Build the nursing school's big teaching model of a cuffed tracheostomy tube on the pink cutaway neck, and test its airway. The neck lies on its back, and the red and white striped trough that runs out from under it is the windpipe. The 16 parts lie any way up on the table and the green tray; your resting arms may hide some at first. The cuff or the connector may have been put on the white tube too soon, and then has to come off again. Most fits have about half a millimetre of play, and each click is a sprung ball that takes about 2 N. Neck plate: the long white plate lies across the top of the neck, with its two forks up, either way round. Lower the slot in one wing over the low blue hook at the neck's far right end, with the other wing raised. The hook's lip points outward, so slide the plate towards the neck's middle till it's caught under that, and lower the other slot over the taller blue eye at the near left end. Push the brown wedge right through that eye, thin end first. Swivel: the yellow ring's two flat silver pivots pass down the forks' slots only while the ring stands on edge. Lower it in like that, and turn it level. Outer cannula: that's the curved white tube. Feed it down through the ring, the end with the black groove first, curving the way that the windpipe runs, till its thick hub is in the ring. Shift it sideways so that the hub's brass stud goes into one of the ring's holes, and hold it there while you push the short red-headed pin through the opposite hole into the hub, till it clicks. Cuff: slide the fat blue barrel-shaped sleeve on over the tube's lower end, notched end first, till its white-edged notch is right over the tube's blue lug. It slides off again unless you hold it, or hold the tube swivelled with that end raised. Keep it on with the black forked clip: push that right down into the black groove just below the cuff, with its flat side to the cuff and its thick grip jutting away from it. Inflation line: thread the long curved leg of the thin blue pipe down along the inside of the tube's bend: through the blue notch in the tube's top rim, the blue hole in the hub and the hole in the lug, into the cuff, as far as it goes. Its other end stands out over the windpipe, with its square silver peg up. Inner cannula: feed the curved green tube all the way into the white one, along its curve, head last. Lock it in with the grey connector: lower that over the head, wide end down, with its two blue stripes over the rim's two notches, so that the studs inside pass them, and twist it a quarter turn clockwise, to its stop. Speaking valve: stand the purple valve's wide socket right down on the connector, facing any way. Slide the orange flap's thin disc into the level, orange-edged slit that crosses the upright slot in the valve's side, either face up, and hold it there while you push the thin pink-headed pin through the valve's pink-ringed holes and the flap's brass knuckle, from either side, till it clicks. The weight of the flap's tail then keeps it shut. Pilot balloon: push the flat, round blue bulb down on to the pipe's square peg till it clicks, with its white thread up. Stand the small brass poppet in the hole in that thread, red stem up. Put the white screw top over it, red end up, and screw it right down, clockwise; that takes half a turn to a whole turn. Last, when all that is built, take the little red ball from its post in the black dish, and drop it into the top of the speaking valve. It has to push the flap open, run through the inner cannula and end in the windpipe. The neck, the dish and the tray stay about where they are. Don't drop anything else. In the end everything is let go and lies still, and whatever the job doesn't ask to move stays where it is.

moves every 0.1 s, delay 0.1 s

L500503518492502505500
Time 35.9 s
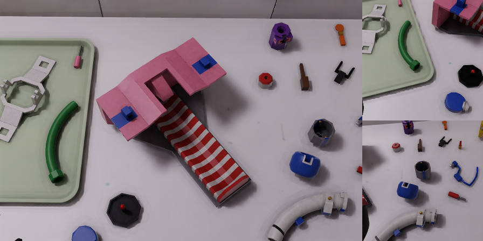C565 R570659281496551586600507500100 L431657280522555580597496476100

L501507535485504510500
L501513556480505513500
L498508544488505508500
L496512552487507506500
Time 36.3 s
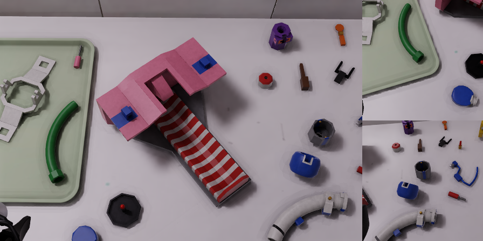C565 R570659281496551586600507500100 L431660291518571568596501473100

L494518561487509502500
L494524574486509500500
L489530577490506499500
L486534577493504498500
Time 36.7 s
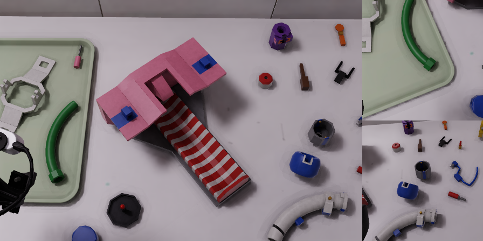C565 R570659281496551586600507500100 L428667310520583553594499466100

L482539574497502498500
L480542572499501498500
L478543570501499499500
L477544569
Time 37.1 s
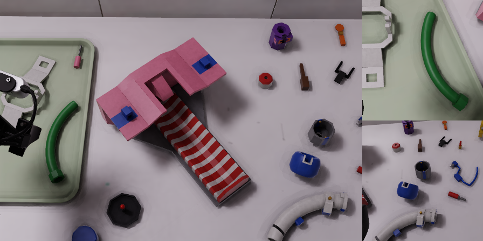C565 R570659281496551586600507500100 L423681334523586546593495463100

L476543563503497501500
L476542557504497502500
L480535545504497502500
L484529535503497502500
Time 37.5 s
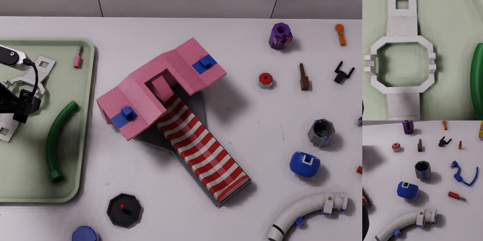C565 R570659281496551586600507500100 L415696354521585548594497465100

L490517520502498501500
L495507510
L498502504
L499501502
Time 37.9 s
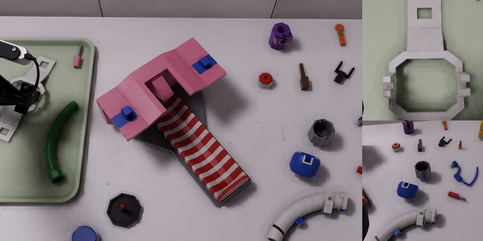C565 R570659281496551586600507500100 L412702361519584550594499467100

L500501502
L500502501
hold
hold
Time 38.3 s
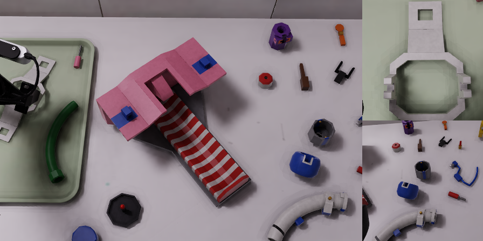C565 R570659281496551586600507500100 L412702361519584550594499467100

hold
hold
hold
L498486496
L497472491
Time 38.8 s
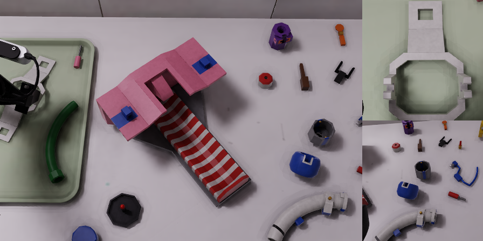C565 R570659281496551586600507500100 L412702361519584551595498467100

L496453487501500499500
L497441483501502498500
L496441479
L495445476499501500500
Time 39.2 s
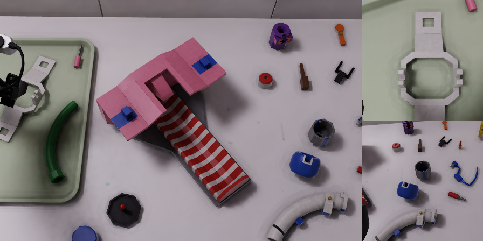C565 R570659281496551586600507500100 L410688358519583552594499467100

L495457477
L496467479497499502500
L498481485
L499490491
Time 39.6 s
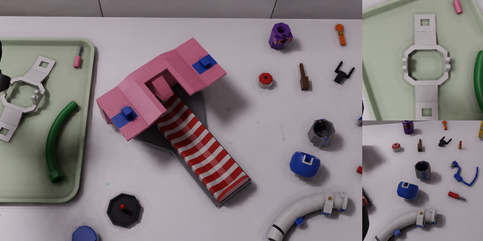C565 R570659281496551586600507500100 L409674352519584551594499467100

L500496495
L500497496
L500497497
L500497497
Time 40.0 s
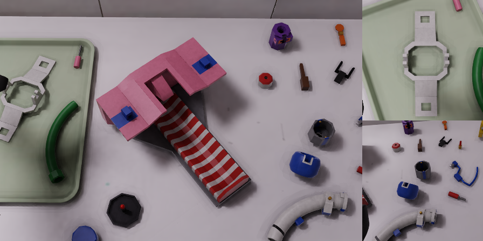C565 R570659281496551586600507500100 L408673351519584551594499467100

L500497497
L500498498
hold
hold
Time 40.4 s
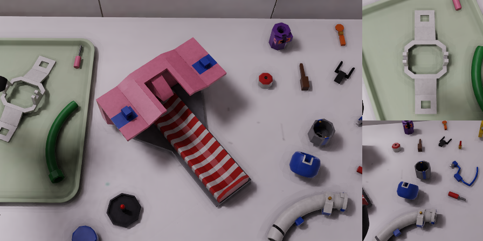C565 R570659281496551586600507500100 L408672351518584550594499467100

hold
L504513507501501499500
L508526513501502498500
L510544520501502497500
L512558523500502497500
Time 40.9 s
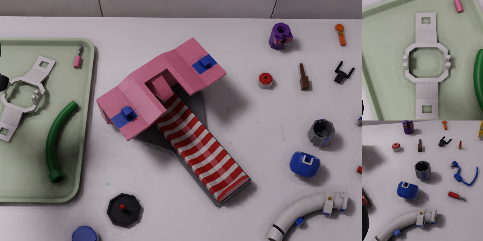C565 R570659281496551586600507500100 L409676353519584551594498467100

L511561521
L509559518500500501500
L507549513
L505540510500499503500
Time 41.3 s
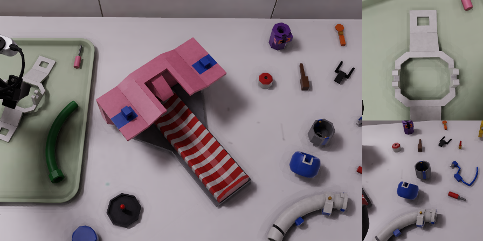C565 R570659281496551586600507500100 L412694359521583551594497466100

L504525505
L503515501
L503509499
L503508498
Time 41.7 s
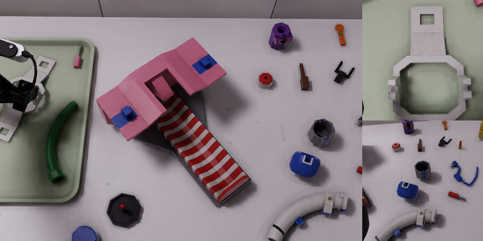C565 R570659281496551586600507500100 L412700361519583552594499467100

L503508498
L503508498
L502507498
L501504498
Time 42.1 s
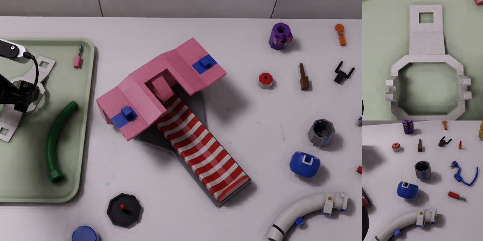C565 R570659281496551586600507500100 L412701361519584552594499467100

L501502499
hold
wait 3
L497486496
L495472492
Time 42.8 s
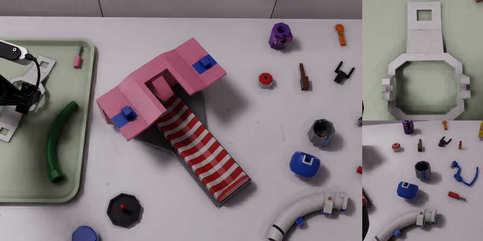C565 R570659281496551586600507500100 L413702361519584551594499467100

L493454487501500499500
L493441484501501498500
L492440481
L491442479500499500500
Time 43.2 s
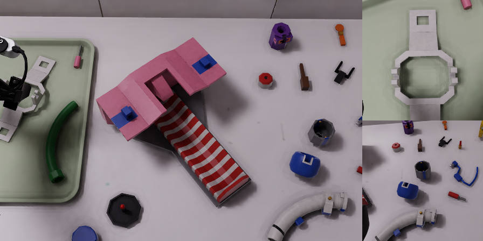C565 R570659281496551586600507500100 L412689357520583552594498466100

L490454479
L490463481499498502500
L493477488
L495486495
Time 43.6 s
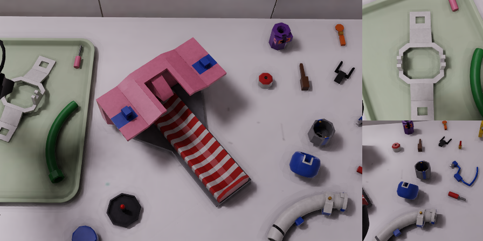C565 R570659281496551586600507500100 L410676351520584551594498466100

L496492498
L496493499
L496493500
L496493500
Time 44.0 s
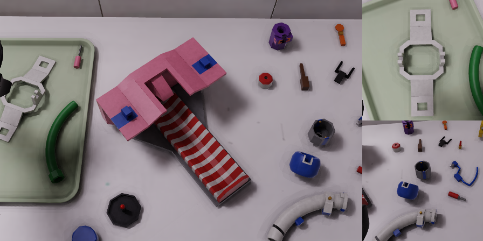C565 R570659281496551586600507500100 L410674350520584550594498466100

L497494500
L498496500
L499498500
hold
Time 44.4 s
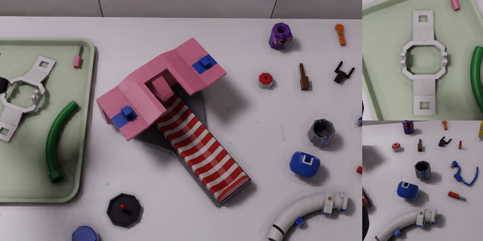C565 R570659281496551586600507500100 L409673350519584551594499467100

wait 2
L504513506500501499500
L508525513500502498500
L509543520500502498500
L511557523500502498500
L510561521
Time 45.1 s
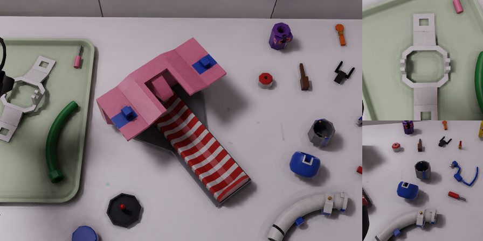C565 R570659281496551586600507500100 L410680354521583551594498466100

L509559518499500500500
L507549513499499502500
L505541509
L504526504
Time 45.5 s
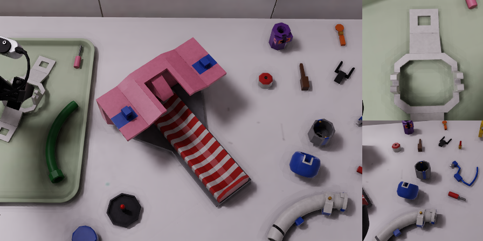C565 R570659281496551586600507500100 L412697360521583551594498466100

L503516500
L503509498
L503508497
L503508497
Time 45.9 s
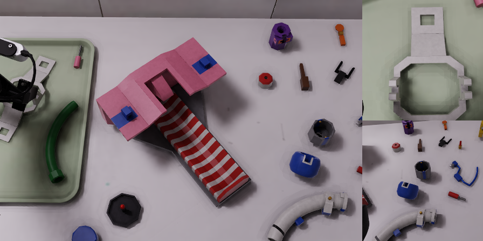C565 R570659281496551586600507500100 L412700362520583552594499467100

L503508497
L503507497
L502505498
L501502499
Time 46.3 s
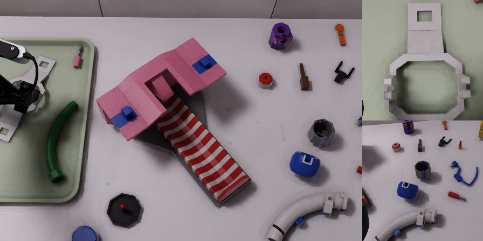C565 R570659281496551586600507500100 L413702361520584551594498467100

hold
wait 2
L497486496
L495472492
L494454487501500499500
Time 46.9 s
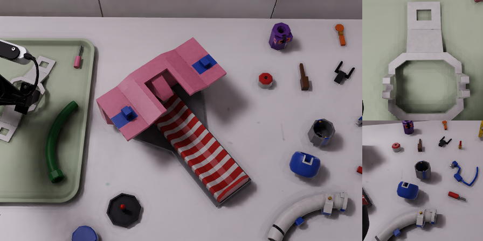C565 R570659281496551586600507500100 L413702361520584551594498467100

L493441484
L491440481
L490443479
L490454480
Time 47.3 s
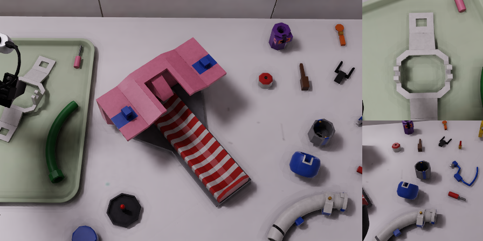C565 R570659281496551586600507500100 L411684356521583552594498465100

L490464482499498501500
L493477488
L494486494
L495492498
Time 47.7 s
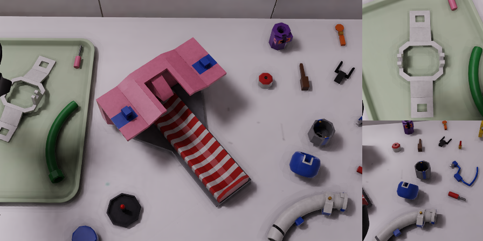C565 R570659281496551586600507500100 L410674351521584550594497466100

L496493499
L496493500
L496493500
L497494500
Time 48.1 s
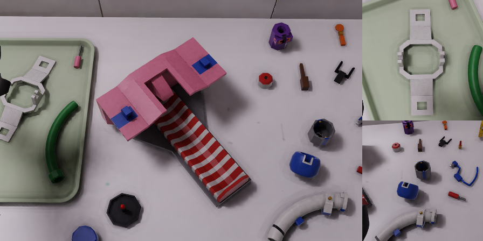C565 R570659281496551586600507500100 L409674350520584550594497466100

L498496500
hold
hold
hold
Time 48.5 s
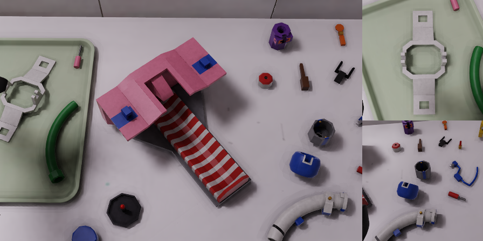C565 R570659281496551586600507500100 L409673350520584551594498467100

hold
L504513507500501499500
L507526513500502498500
L509543520
L511556524
L511561521
L509560518500500501500
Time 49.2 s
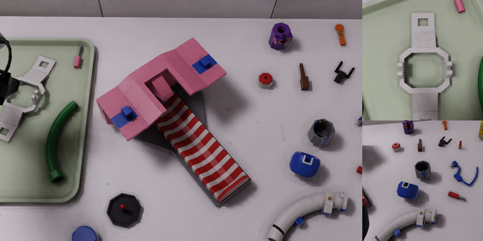C565 R570659281496551586600507500100 L410685356522583551594496466100

L507550513
L505541509500499503500
L504526504
L503516501
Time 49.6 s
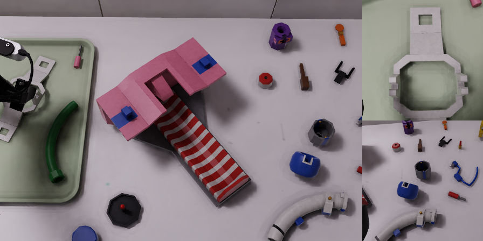C565 R570659281496551586600507500100 L412698361520583551594498466100

L503509498
L503508497
L503508497
L503508497
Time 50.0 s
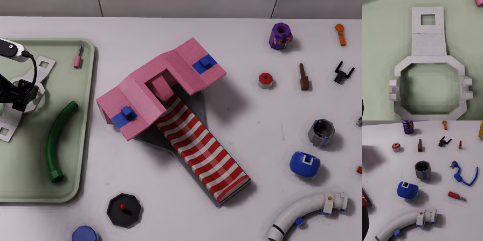C565 R570659281496551586600507500100 L412700361519583552594499467100

L502507498
L502504498
L501502499
hold
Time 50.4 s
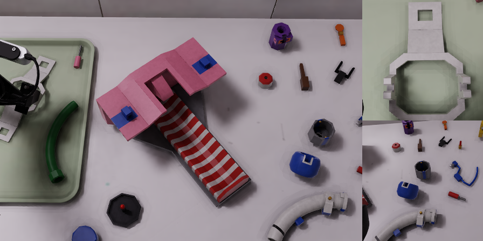C565 R570659281496551586600507500100 L413702361519584551594499467100

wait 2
L497486496
L495472492
L494454487501500498500
L493441483
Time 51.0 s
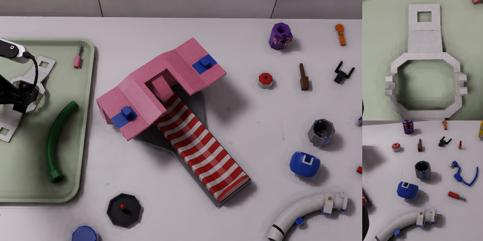C565 R570659281496551586600507500100 L412698360519584551594499466100

L492440480
L491442479
L490454480499499501500
L491463482
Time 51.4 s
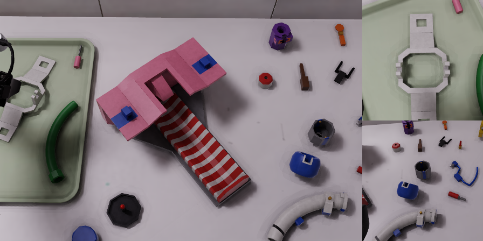C565 R570659281496551586600507500100 L411680354521583552594498466100

L493477488
L494487494
L496492497
L496493499
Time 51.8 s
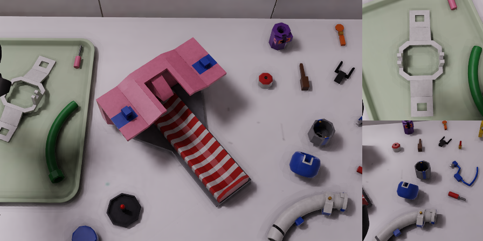C565 R570659281496551586600507500100 L410674350521584550594497466100

L496493499
L496493499
L497494500
L498496500
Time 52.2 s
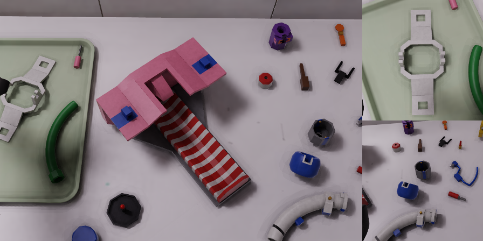C565 R570659281496551586600507500100 L409673350520584551594498466100

hold
hold
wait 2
L504513507
L507525513500502498500
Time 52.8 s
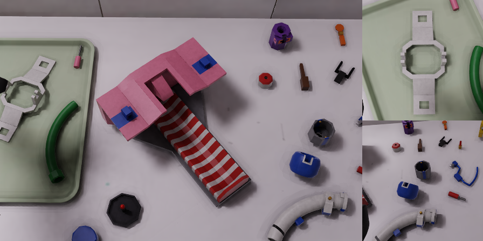C565 R570659281496551586600507500100 L409673350520584551594498466100

L508543520
L511558523
L511561522
L509560519500500501500
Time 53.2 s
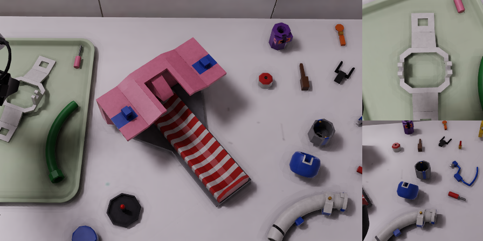C565 R570659281496551586600507500100 L410685356522583551594497466100

L507549513500499502500
L505541509499498503500
L504526504
L503516501
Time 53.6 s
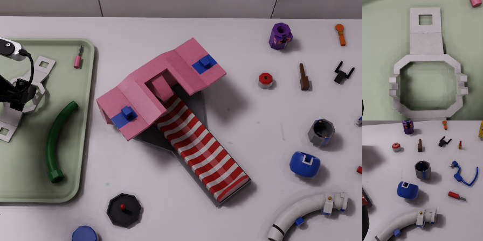C565 R570659281496551586600507500100 L412699361520584551594499466100

L502510498
L503508497
L503508497
L503508497
